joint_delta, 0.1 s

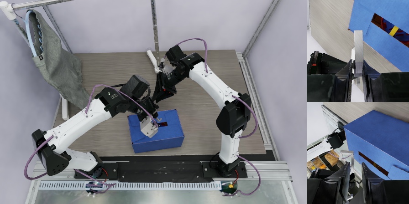R joints 32 111 109 -69 -42 33, 267 15 229, -13 70 -71, 6 -71 -71, 20. L joints -49 77 78 -55 22 100, 206 17 243, 6 -66 -75, -39 68 -63, 14. Camera -175 17 950, 51 1 -86, -1 -100 -2

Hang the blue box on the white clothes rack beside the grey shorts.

R441511568405471472500 L498505500511489498486
